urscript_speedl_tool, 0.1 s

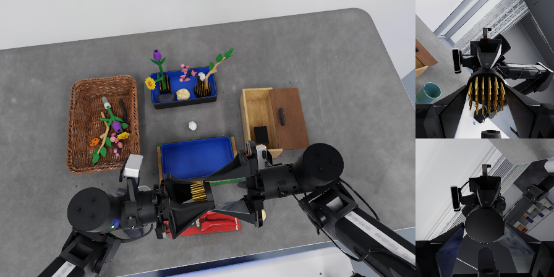R 12 478 77, -98 1 -18, 15 64 -76, 56. L -2 482 74, 98 0 19, 12 -77 -63, 56. Camera 743, 0 93 36, 100 0 0

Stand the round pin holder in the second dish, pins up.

speedl(in_tool([0.000, 0.000, 0.000, 0.00, 0.00, 0.00]), a=5) # right
rq_move(192) # right
speedl(in_tool([0.000, 0.000, 0.000, 0.00, 0.00, 0.00]), a=5) # left
rq_move(210) # left
